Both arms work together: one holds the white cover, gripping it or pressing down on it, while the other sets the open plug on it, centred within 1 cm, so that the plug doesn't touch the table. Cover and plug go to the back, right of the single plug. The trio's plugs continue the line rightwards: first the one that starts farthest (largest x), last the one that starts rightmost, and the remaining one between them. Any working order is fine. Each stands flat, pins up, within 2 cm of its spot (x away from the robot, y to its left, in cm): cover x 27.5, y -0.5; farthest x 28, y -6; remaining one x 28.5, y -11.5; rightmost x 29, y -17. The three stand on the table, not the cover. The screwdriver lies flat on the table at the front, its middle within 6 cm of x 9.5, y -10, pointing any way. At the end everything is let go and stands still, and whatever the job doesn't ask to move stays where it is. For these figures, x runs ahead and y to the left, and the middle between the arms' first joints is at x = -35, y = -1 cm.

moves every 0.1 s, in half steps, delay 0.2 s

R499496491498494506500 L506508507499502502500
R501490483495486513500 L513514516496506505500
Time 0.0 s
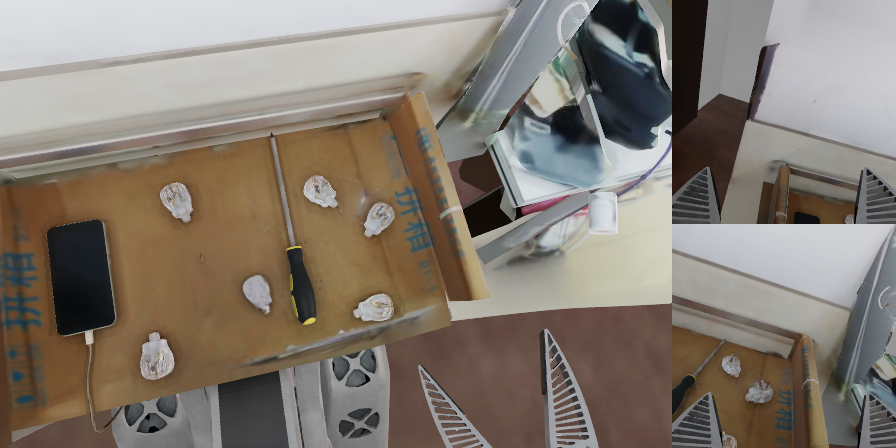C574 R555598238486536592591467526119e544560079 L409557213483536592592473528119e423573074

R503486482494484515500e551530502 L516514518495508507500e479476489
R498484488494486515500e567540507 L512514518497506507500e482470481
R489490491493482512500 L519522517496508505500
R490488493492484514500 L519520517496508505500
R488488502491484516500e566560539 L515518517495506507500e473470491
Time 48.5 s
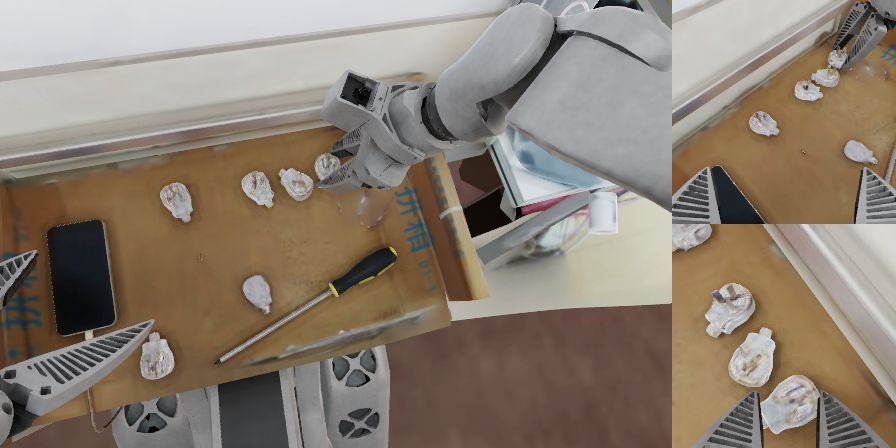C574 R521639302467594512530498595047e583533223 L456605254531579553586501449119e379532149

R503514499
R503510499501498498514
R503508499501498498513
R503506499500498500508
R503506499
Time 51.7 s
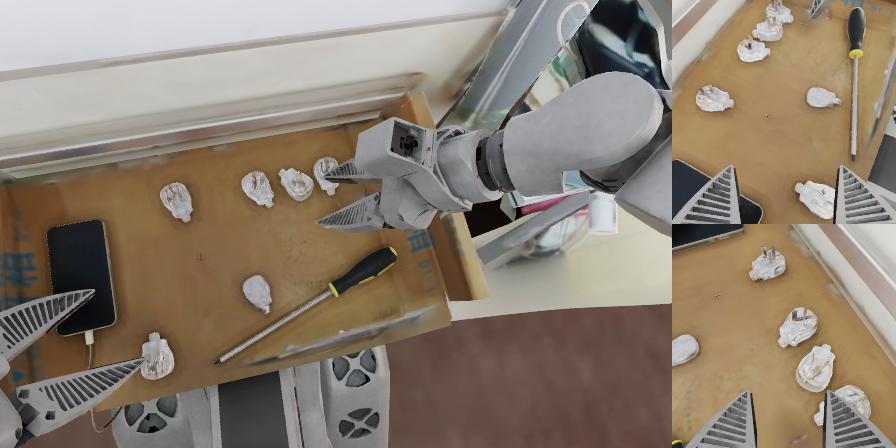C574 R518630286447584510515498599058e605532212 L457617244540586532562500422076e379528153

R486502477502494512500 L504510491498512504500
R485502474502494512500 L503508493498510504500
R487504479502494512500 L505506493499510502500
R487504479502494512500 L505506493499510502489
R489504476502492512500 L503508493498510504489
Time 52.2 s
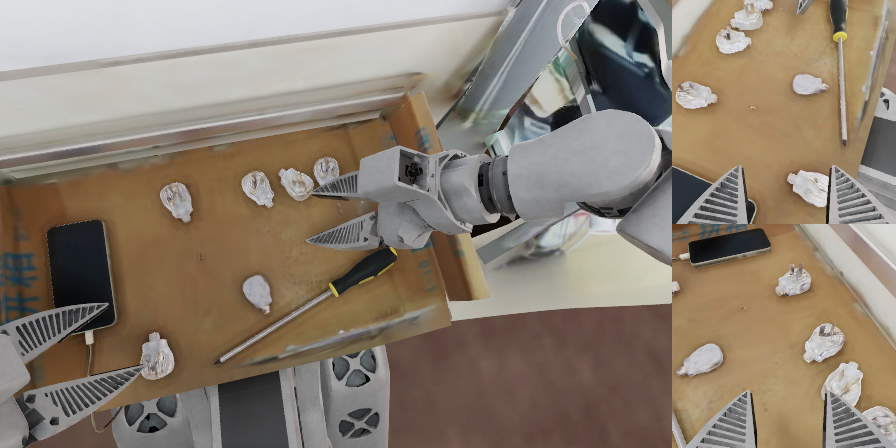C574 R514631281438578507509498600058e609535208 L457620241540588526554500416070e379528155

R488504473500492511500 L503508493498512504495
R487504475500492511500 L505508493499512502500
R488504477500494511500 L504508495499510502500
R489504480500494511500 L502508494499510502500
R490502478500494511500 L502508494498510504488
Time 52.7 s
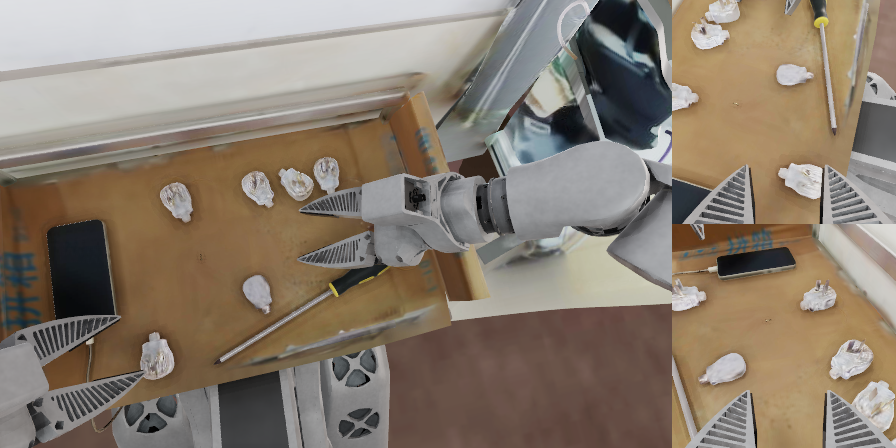C574 R511632274430571503502498600058e611539205 L458623238540589521546500411058e380528157

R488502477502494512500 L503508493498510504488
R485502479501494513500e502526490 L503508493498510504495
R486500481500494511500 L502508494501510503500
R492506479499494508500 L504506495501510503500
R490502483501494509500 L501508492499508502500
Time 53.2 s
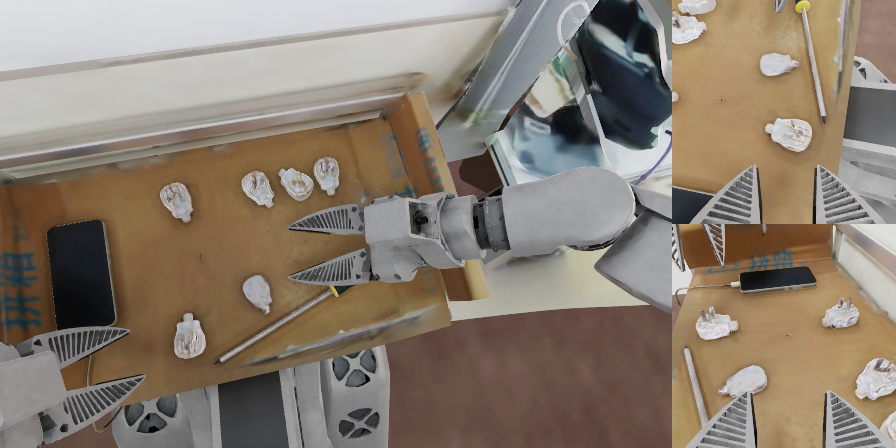C574 R508633268423564498496498600058e611543203 L458626236539591516538500407046e380528159

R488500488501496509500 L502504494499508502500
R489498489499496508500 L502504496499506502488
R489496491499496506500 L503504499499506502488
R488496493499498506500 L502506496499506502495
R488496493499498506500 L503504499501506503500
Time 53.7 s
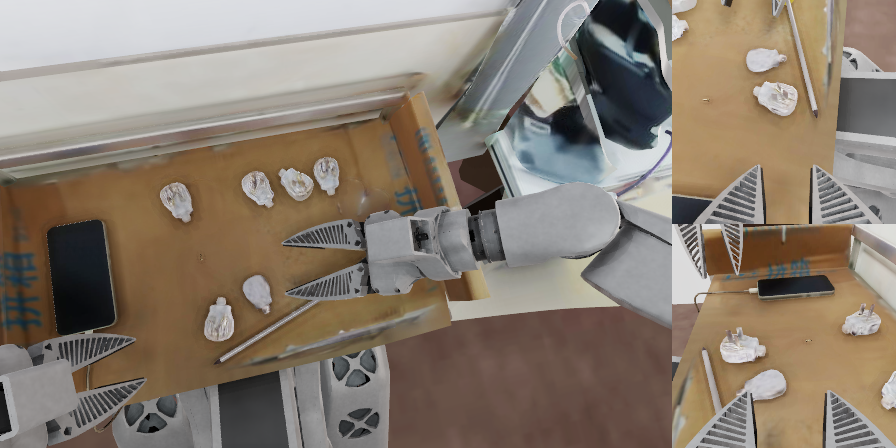C574 R506634263420559494491498600058e611546202 L458628234538592512532500405033e381528160

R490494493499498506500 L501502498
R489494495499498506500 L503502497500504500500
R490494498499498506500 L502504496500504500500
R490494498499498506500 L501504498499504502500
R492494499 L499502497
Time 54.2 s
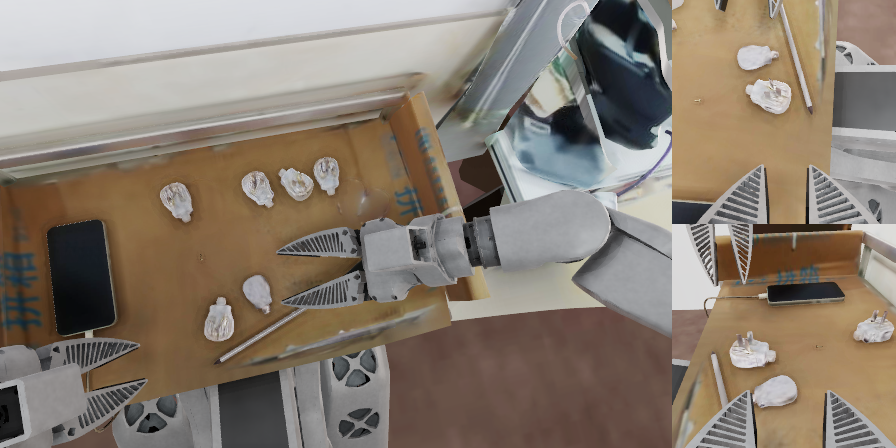C574 R505635261417556492488498599058e610548202 L459629234537592511528500404033e381528161

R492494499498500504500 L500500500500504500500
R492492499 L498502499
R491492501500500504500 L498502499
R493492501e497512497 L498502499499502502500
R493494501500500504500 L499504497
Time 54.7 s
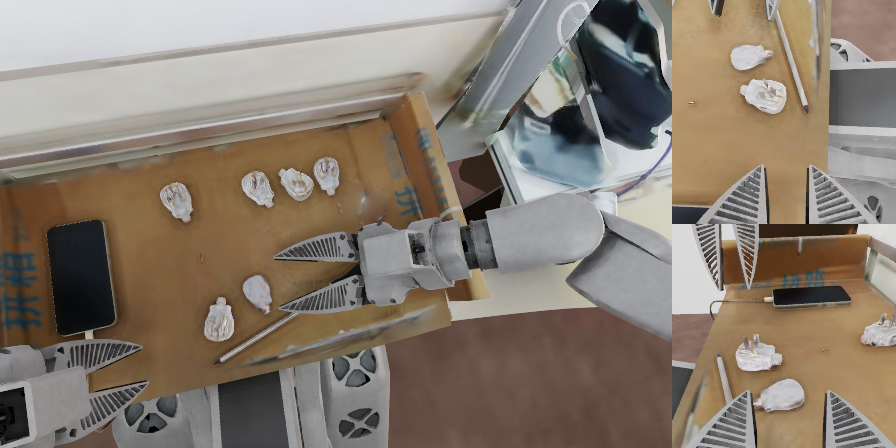C574 R504635259416554490487498599058e609550202 L459629233537592510526500403033e381528162

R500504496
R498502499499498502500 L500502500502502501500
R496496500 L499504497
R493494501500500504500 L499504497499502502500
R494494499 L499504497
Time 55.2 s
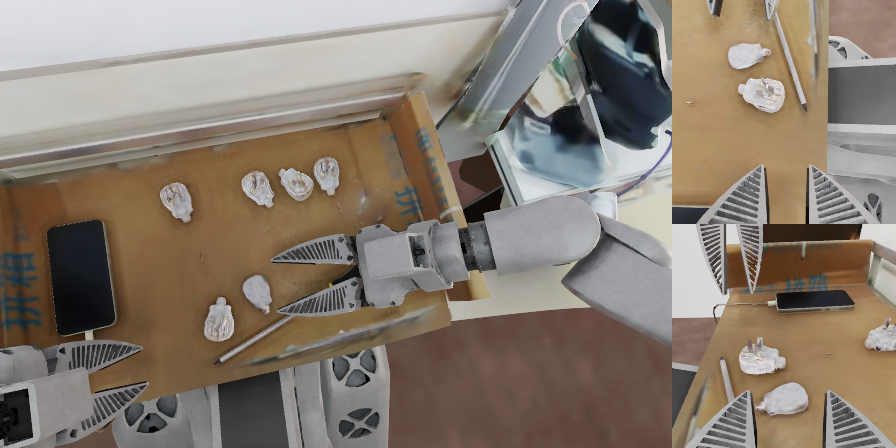C574 R503635258416552489486498599058e609552201 L459630233537593509524500403033e381528162

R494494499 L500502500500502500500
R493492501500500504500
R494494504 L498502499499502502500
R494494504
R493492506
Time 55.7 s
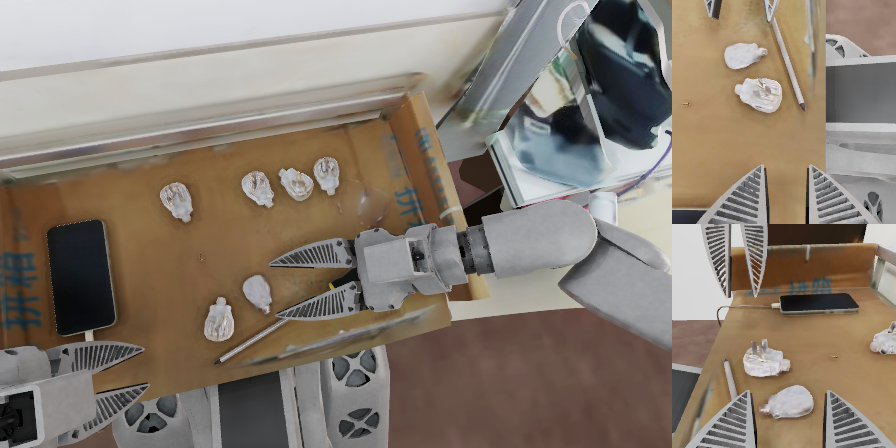C574 R503635257415551488485498599058e609552201 L459631232536593508523500403033e382528163

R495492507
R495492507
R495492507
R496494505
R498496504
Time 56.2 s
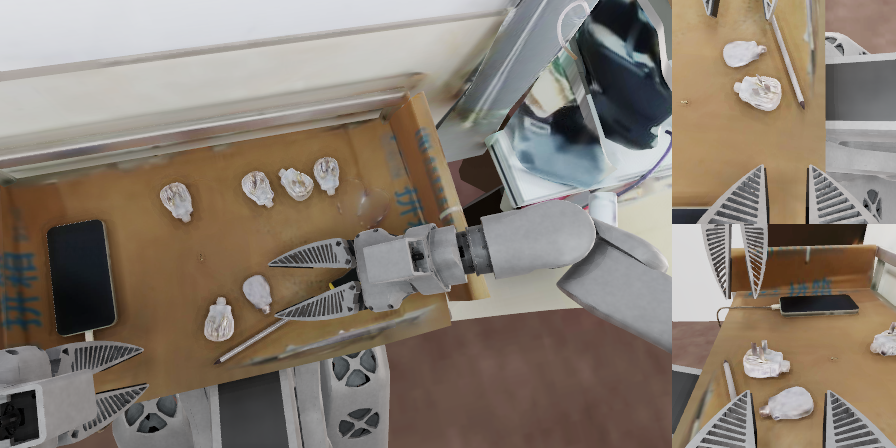C574 R502635257414550488485498599059e609553201 L459631232536593508523500403033e382529163

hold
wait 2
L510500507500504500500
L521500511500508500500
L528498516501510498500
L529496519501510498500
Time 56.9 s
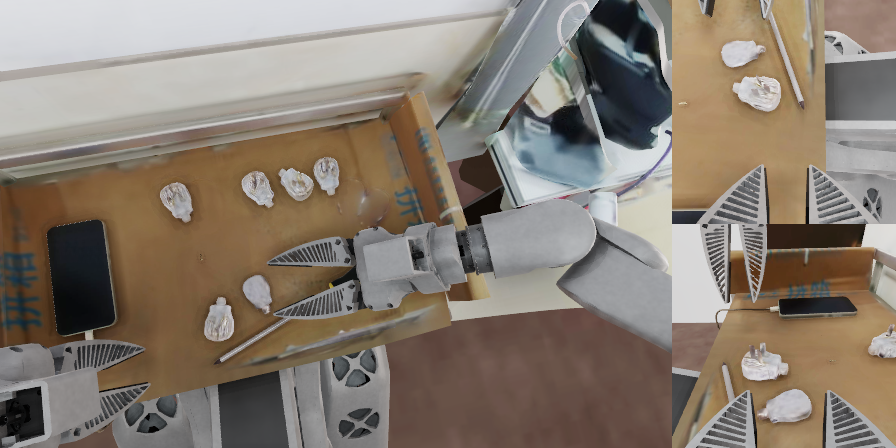C574 R502634257414550489485497599059e608553201 L460631233535593507520500402033e383529165

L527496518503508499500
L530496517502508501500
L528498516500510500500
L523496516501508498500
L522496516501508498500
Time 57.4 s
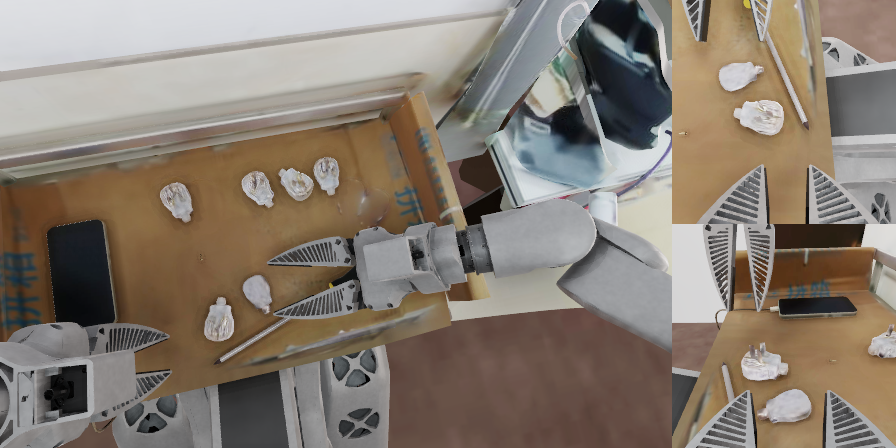C574 R502634257414550489485497599059e608553201 L467631237536593504512500401033e386530172

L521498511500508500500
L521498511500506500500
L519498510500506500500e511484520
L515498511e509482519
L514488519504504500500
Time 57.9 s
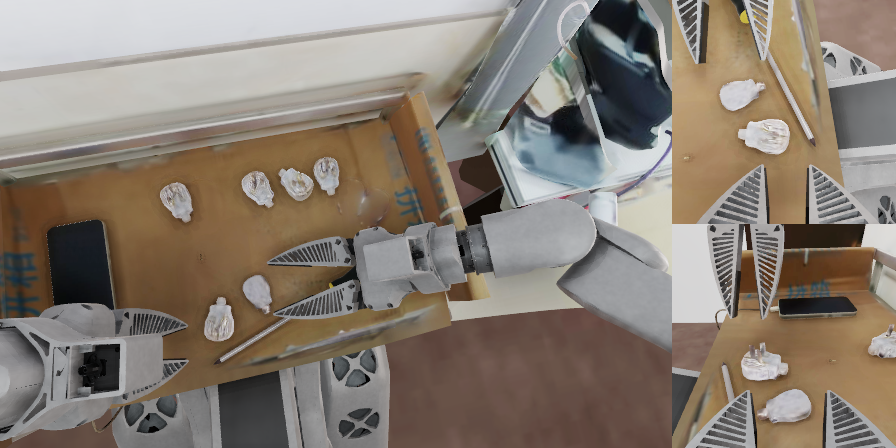C574 R502634257414550489486497599059e608553201 L471632239536593501507498400033e389530178

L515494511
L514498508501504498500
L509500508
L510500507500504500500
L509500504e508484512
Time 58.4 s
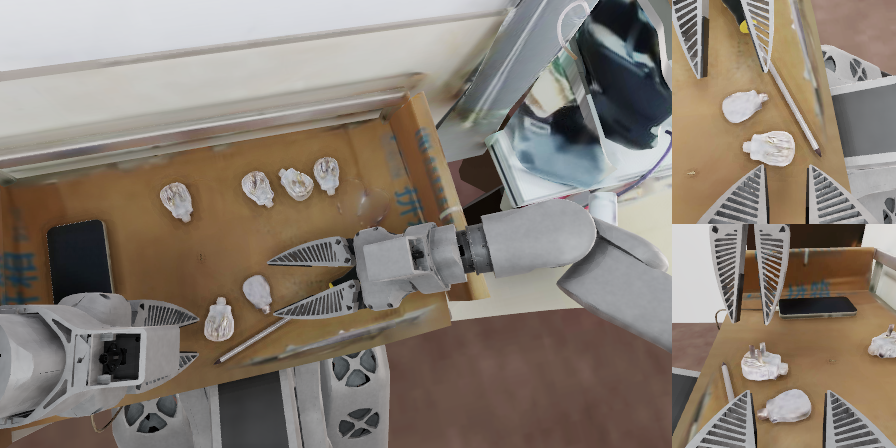C574 R502634257414550489486497599059e608553201 L474631242537593502504500400033e391528181

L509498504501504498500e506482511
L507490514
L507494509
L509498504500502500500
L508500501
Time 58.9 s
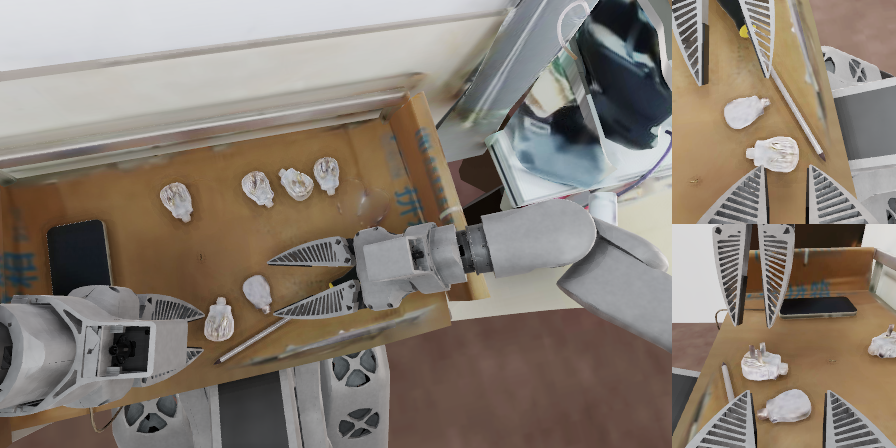C574 R502634257414550489486497599059e608553201 L475631243537593501502500400033e393527183

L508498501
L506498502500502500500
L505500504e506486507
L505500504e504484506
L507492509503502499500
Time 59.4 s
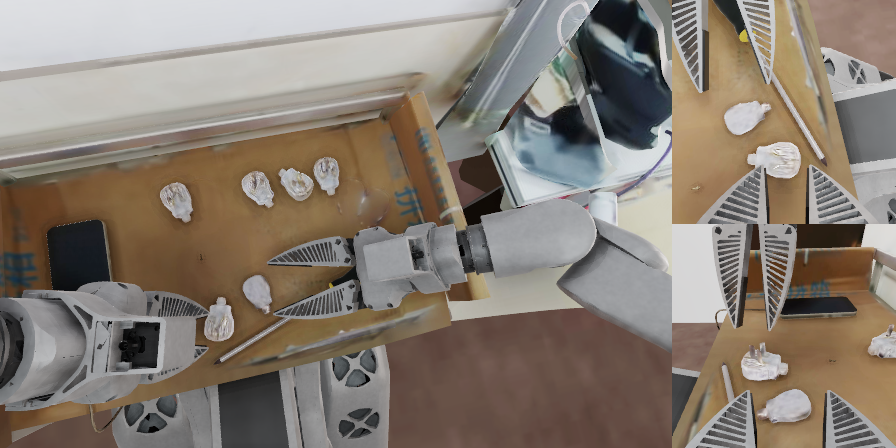C574 R502634257414550489486497599059e608553201 L477631243536593499500499400033e394526184

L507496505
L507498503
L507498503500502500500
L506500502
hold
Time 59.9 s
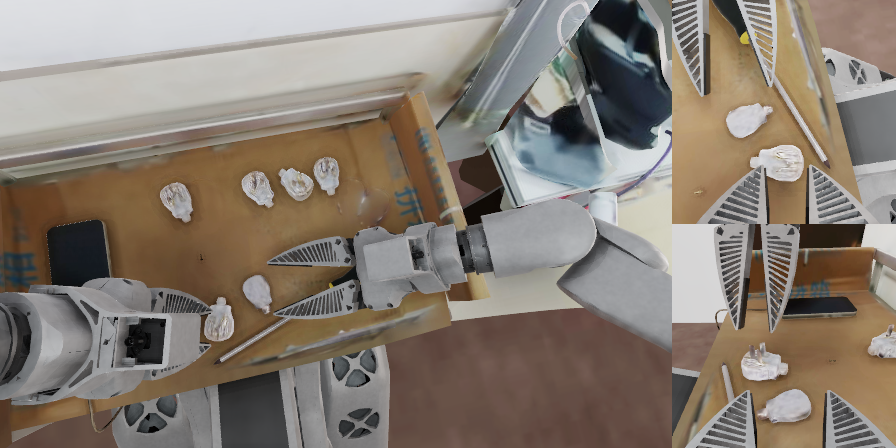C574 R502634257414550489486497599059e608553201 L478630244536593500499500400033e395525186

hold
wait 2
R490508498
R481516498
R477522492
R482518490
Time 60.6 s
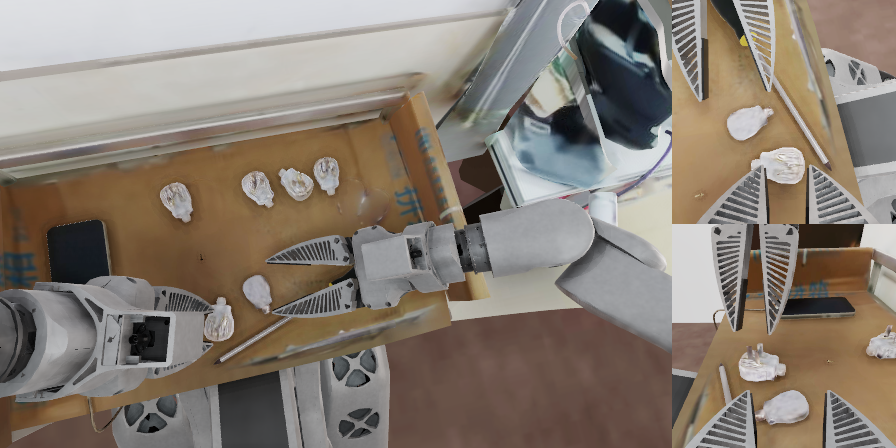C574 R500635258414550489486497599059e608553202 L478630245536593500499500400033e395525186

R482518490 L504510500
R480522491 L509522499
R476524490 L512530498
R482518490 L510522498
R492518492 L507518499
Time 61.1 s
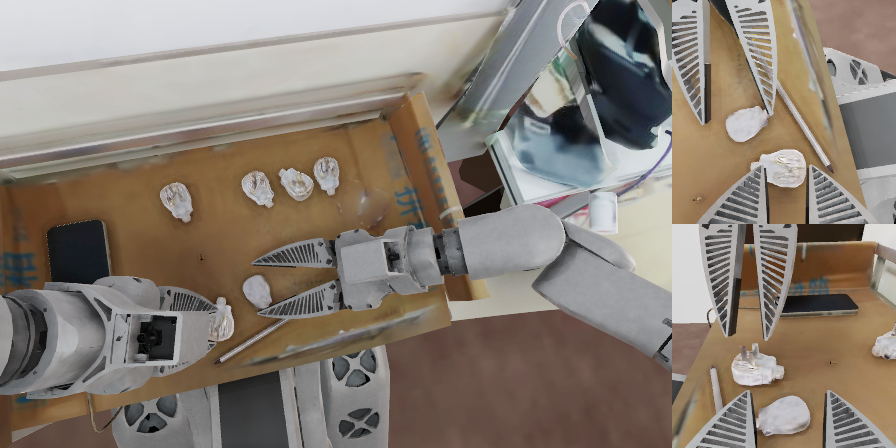C574 R495639258414550489486497599059e605556203 L479634245536593500499500400033e396526187

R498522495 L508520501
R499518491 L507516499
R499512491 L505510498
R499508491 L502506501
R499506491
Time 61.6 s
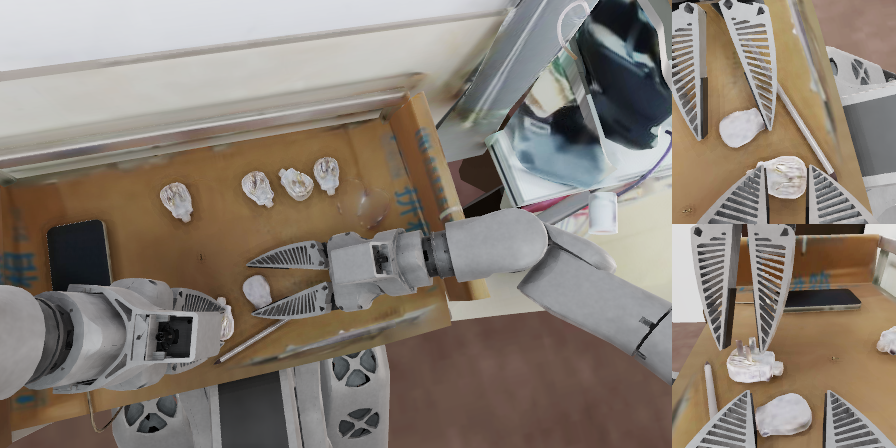C574 R494642258414550490487497599059e603558204 L481637245536593500499500400033e397528188

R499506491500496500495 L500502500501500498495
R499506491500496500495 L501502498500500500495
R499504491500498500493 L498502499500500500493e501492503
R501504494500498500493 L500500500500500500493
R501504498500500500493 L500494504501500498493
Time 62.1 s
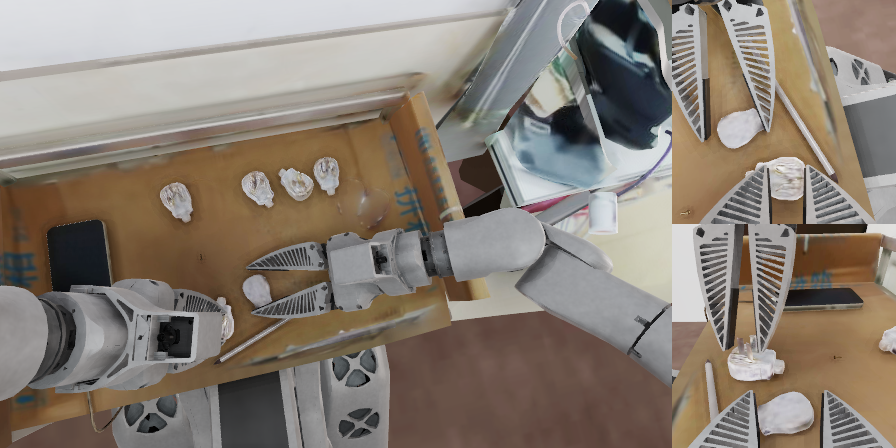C574 R494642257414550489485497599052e602558204 L481638244536593499498500400026e397528188

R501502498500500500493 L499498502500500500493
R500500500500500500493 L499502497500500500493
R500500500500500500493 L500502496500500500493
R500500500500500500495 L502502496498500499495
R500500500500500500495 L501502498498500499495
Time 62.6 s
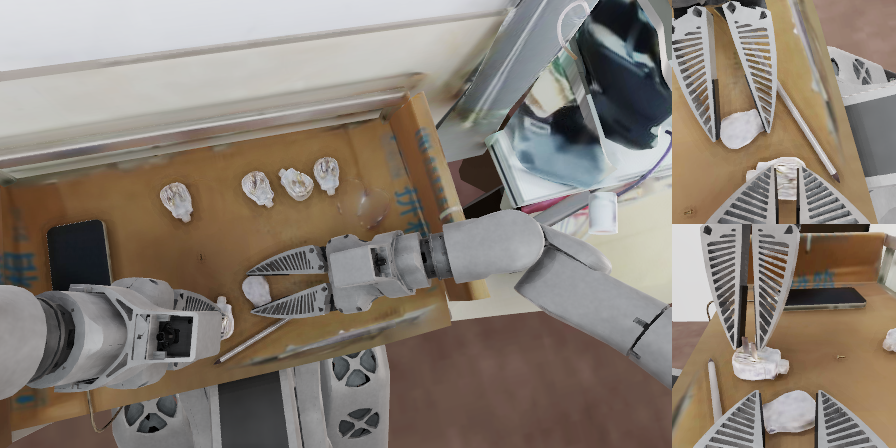C574 R494643256414550488485497599044e603558203 L481637245537593500498501400016e397527188

R500488500500500500507 L501490498500500500507
R500476500 L501478498
R502470505 L498470499
R502470505 L498466504
R503470503 L498468504
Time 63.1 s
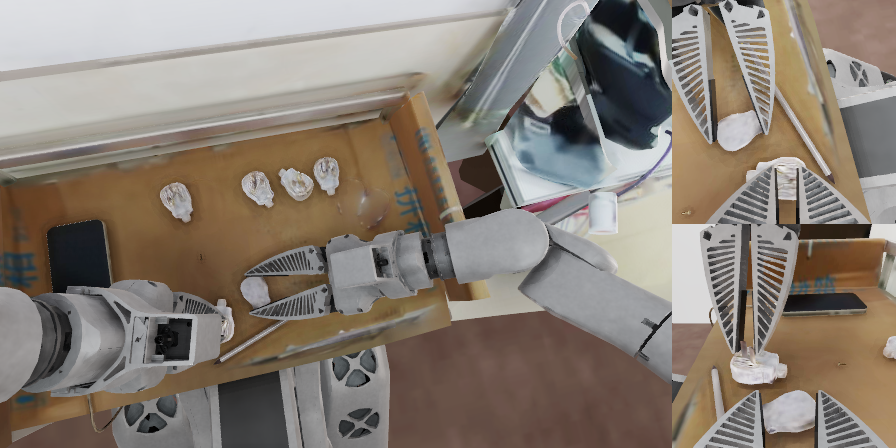C574 R494639256414549488485497599044e604556203 L481634244537593499498500400016e397526188

R503484503 L498480504
R503496503 L498484504
L499484502
L500484504
L500484504
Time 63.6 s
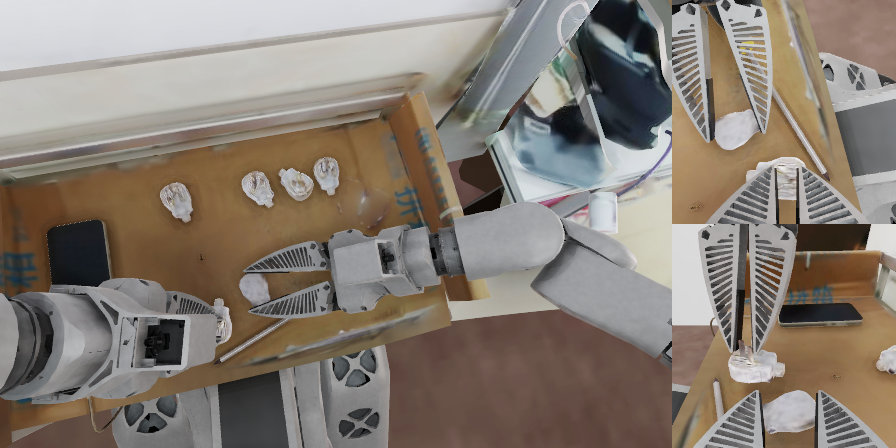C574 R494635257414549488485497599044e606554203 L481630244537593500498500400016e396524187

L501486503
L501486503
L499488502
L499488502e501482503
L499488502e501482503
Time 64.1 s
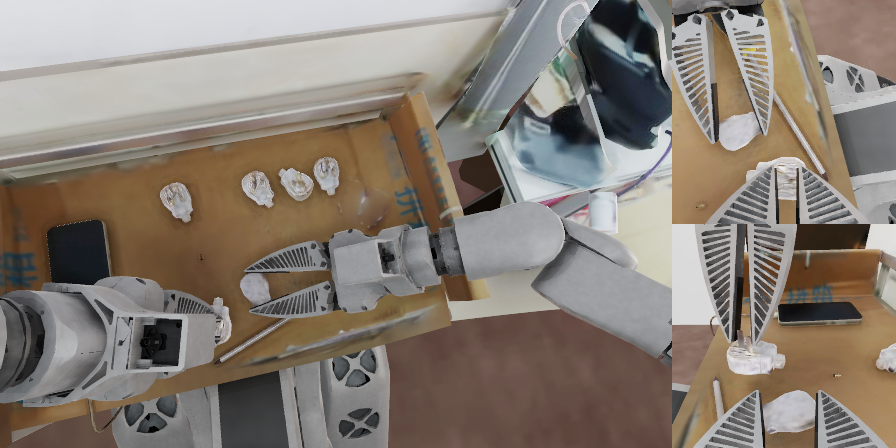C574 R494635257414550488485497599044e606554203 L481627244537593500498500400016e396522187

L500486511
L501490507
L501490503
L501490503
L501490503
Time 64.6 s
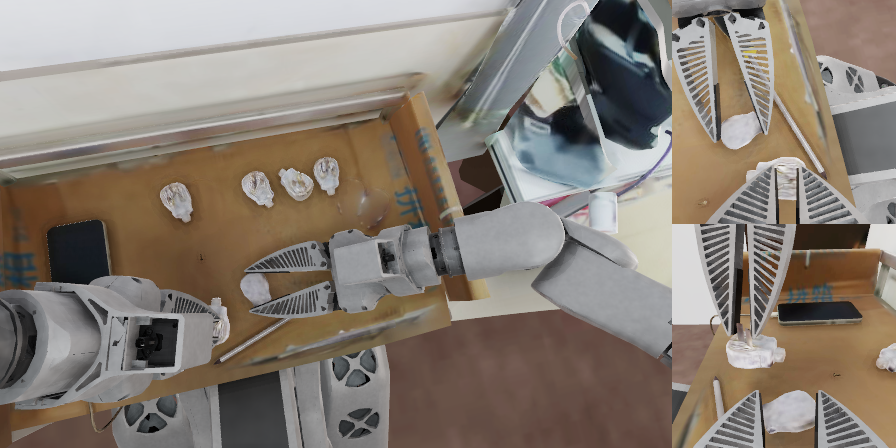C574 R494635257414550488485497599044e606554203 L481626244537593500499500400016e396520187

L501490503
L501492503
L499492502
L499490502
L501490503
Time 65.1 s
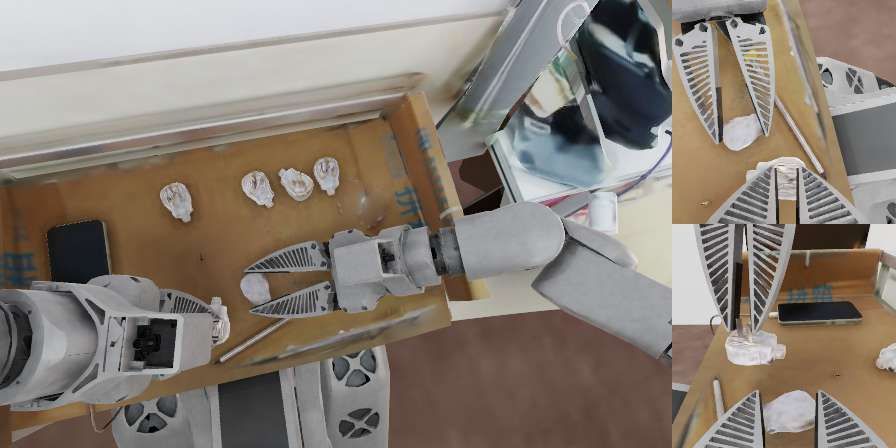C574 R494635257414550488485497599044e606554203 L481625244537593500498500400016e396519187

L501492503
L501494503e503486503
L501494503e503486503
L501492509
L501496503
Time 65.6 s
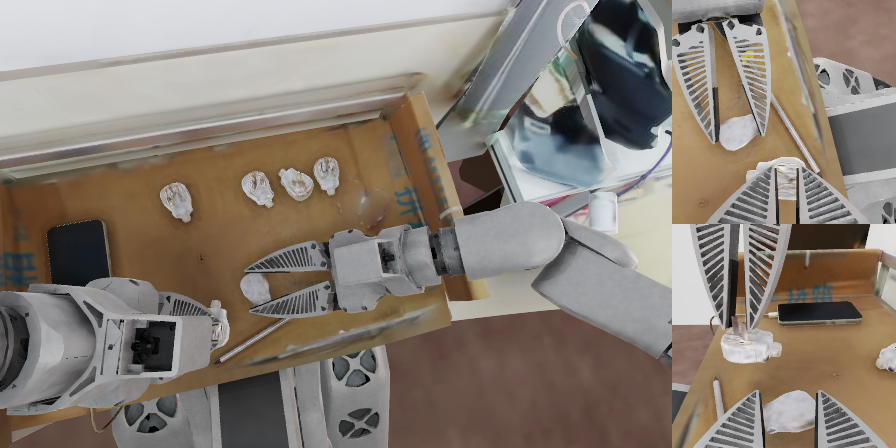C574 R494635257414550488485497599044e606554203 L481623244537593500499500400016e396518187

hold
hold
hold
hold
hold
